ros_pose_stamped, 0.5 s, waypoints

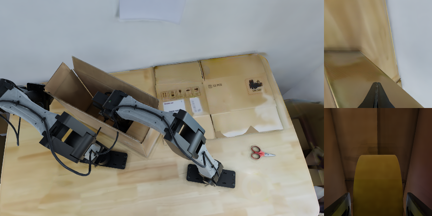R 132 132 95, -2 -5 -100, 95 -32 0, 56. L 179 429 209, 56 -10 -82, 83 3 56, 0. Camera -99 -40 970, 36 6 -93, 16 -99 0
right_pose: {position: {x: 0.1319, y: 0.1319, z: 0.0948}, orientation: {x: 0.811, y: 0.585, z: -0.023, w: 0.017}}
right_gripper: {position: 0.0560}
left_pose: {position: {x: 0.1787, y: 0.4292, z: 0.2091}, orientation: {x: 0.676, y: 0.673, z: 0.171, w: 0.247}}
left_gripper: {position: 0.0000}

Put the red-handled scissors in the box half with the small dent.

right_pose: {position: {x: 0.1439, y: 0.1712, z: 0.2602}, orientation: {x: 0.794, y: 0.572, z: 0.164, w: -0.122}}
right_gripper: {position: 0.0440}
left_pose: {position: {x: 0.1785, y: 0.4290, z: 0.2091}, orientation: {x: 0.676, y: 0.673, z: 0.170, w: 0.247}}
